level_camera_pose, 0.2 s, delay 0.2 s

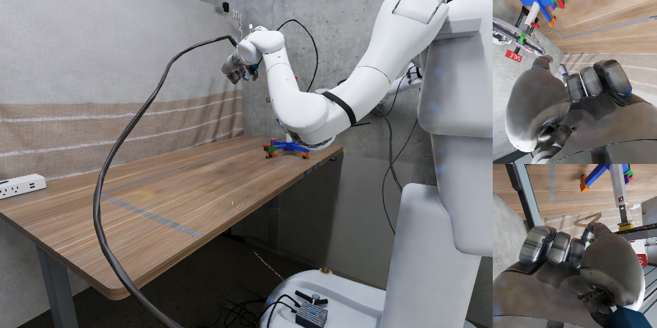R 337 87 1490, -70 67 -26, 56 28 -78, 0, tips -41 -157 227, -41 -161 226, -20 -142 134, 1 -143 131, 21 -149 123. L 17 -38 1078, 39 69 61, -84 0 53, 18, tips -63 151 217, -62 177 218, -32 149 122, -11 151 120, 9 157 112. Camera 329, 0 27 96, 100 0 0
R584522623430567474556528422000t500500500i500500500m500500500r500500500l500500500 L504491519539569561416500553018t500500500i500500500m500500500r500500500l500500500

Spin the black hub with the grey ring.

R578508623443580480570534438000 L504491519539569561415500553020
